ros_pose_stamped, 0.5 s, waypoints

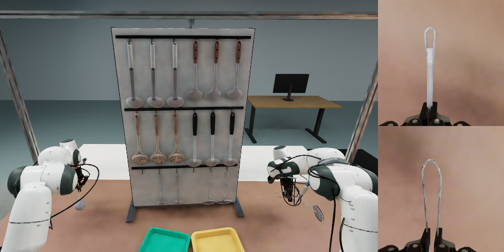R 635 -611 146, -14 -28 -95, 79 -61 7, 11. L 684 715 159, 1 0 -100, 45 -89 1, 6. Camera -394 -2 1057, 92 1 -38, 2 -100 0
right_pose: {position: {x: 0.6355, y: -0.6108, z: 0.1457}, orientation: {x: 0.889, y: 0.430, z: -0.124, w: 0.100}}
right_gripper: {position: 0.0106}
left_pose: {position: {x: 0.6841, y: 0.7150, z: 0.1595}, orientation: {x: 0.973, y: 0.229, z: 0.006, w: 0.002}}
left_gripper: {position: 0.0063}

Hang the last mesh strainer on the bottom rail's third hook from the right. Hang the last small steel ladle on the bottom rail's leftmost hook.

right_pose: {position: {x: 0.5479, y: -0.4260, z: 0.1821}, orientation: {x: 0.949, y: 0.294, z: 0.086, w: 0.078}}
right_gripper: {position: 0.0002}
left_pose: {position: {x: 0.6366, y: 0.5911, z: 0.2556}, orientation: {x: 0.951, y: 0.228, z: 0.204, w: -0.046}}
left_gripper: {position: 0.0000}
